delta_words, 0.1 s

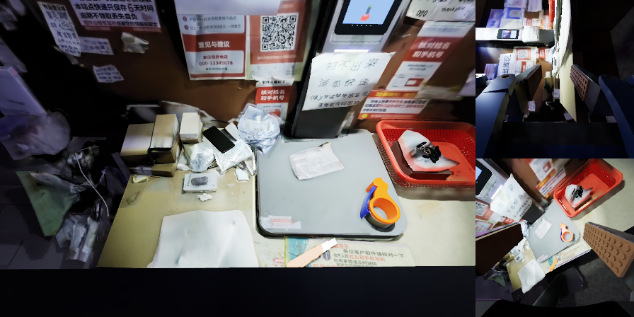R 507 221 230, 0 82 57, 78 35 -51, 75. L -353 717 89, 62 2 78, 0 100 -2, 43. Base. Head 0 53. Camera 760, 0 80 60, 100 0 0

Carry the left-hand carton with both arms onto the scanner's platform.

R right 0 tipaway 0 L right 0 open 1 B505509504 E500500
